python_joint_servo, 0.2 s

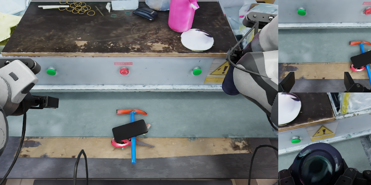R joints 14 -32 -22 -140 -21 139 16, 508 -342 410, 49 -10 -86, -21 -98 0, 72. L joints 5 -63 7 -161 1 125 9, 350 304 395, 47 -2 -88, -2 -100 2, 88. Camera -2 7 933, 59 0 -80, 0 -100 0
right.servo_j([0.251, -0.563, -0.382, -2.450, -0.363, 2.426, 0.284])
right.gripper.move(0.072)
left.servo_j([0.081, -1.107, 0.117, -2.805, 0.010, 2.187, 0.152])
left.gripper.move(0.088)

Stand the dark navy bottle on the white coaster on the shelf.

right.servo_j([0.328, -0.462, -0.374, -2.211, -0.290, 2.293, 0.229])
right.gripper.move(0.032)
